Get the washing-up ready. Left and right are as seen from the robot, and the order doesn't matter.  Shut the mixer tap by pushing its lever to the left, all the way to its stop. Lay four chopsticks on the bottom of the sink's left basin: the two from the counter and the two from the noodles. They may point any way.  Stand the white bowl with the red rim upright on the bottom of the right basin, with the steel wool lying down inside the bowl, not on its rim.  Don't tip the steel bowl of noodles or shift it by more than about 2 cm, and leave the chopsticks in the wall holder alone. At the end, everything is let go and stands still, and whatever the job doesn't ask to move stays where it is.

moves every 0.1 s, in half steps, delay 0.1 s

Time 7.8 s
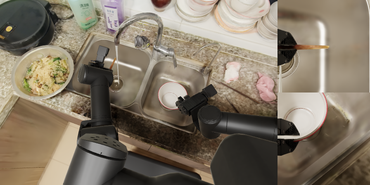C568 R555728321498596528553525419008e613625261 L461737379518585549594500467009e470652273

R498546498e476536482 L501566508
R495532497 L507544507500500500518
R496522501 L507532503500500500518
R496510501500502500521 L505516503500500500515
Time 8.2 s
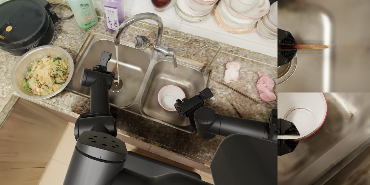C568 R555736320498596527553524418008e610629259 L461748380517585549594500467020e468649279

R498504500500502500521 L502504502498500500505
R496500501500500500517 L503498504
R498500500500500500507
hold
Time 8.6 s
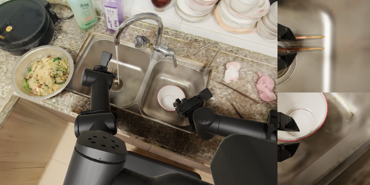C568 R555736320499596527552524418027e609630258 L461748381517586549594500467025e469648280

hold
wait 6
R499482496 L496480491
R500464490 L495460483502502500500
R504446497506492499496 L506448477507508505509
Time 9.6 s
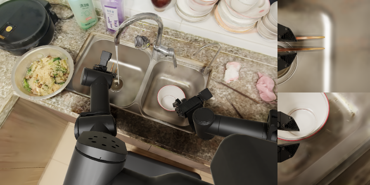C568 R554733319499596527552523418028e611628259 L460744380517586549594500466025e468650275

R509438503511484496500 L514448473510514512509
R515438514517474491490 L537454477518526519517
R516440523522464488491 L551460479523534526513e469518418
R520442535525456483487e543460502 L563468479526538530519e460510422
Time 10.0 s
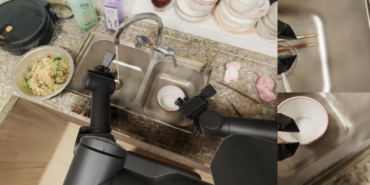C568 R555720322498592538567529432019e618622260 L466733376514581557586518453041e466655261

R521446539527452483491e543458501 L564472481528542534513
R523448539529452483491 L568474482528544534519
R523446541529450483494 L566474482528544534513
R520450543529452481491 L566472484528544534519
